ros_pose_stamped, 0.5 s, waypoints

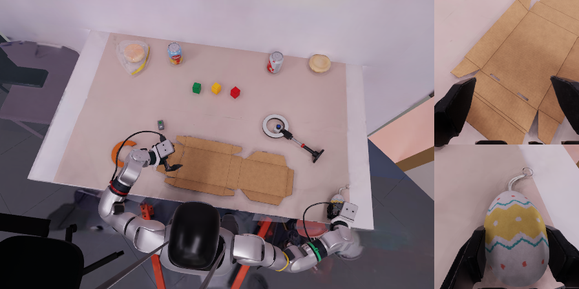R 188 -515 23, 74 -25 -62, -28 -96 5, 53. L 305 136 103, 37 -65 -67, -86 -51 1, 84. Camera 2 -39 1057, 36 2 -93, 10 -99 2
right_pose: {position: {x: 0.1877, y: -0.5150, z: 0.0229}, orientation: {x: 0.893, y: -0.115, z: 0.426, w: 0.085}}
right_gripper: {position: 0.0534}
left_pose: {position: {x: 0.3046, y: 0.1359, z: 0.1032}, orientation: {x: 0.794, y: -0.452, z: 0.350, w: 0.207}}
left_gripper: {position: 0.0838}

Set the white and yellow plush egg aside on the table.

right_pose: {position: {x: 0.1844, y: -0.5176, z: 0.0230}, orientation: {x: 0.898, y: -0.115, z: 0.415, w: 0.092}}
right_gripper: {position: 0.0467}
left_pose: {position: {x: 0.3048, y: 0.1352, z: 0.1039}, orientation: {x: 0.792, y: -0.454, z: 0.352, w: 0.207}}
